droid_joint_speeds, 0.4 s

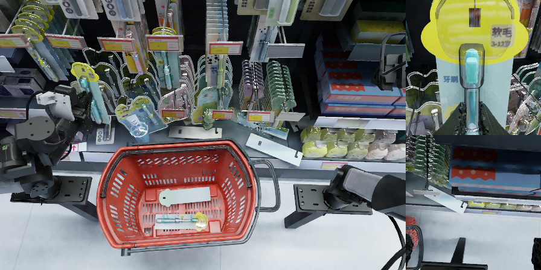R joints -22 62 93 -93 -10 -21, 188 -441 736, 48 0 -88, 2 -100 2, 94. L joints -67 17 10 -6 -53 -13, 199 279 608, 96 -23 -14, -22 -97 3, 13. Camera -206 -25 1222, 45 0 -90, 3 -100 2

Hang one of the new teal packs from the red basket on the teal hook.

[0.00, 0.00, 0.00, 0.00, 0.00, 0.00, 0.00, 0.15, 0.28, 0.12, 0.00, 0.01, 0.00, 1.00]
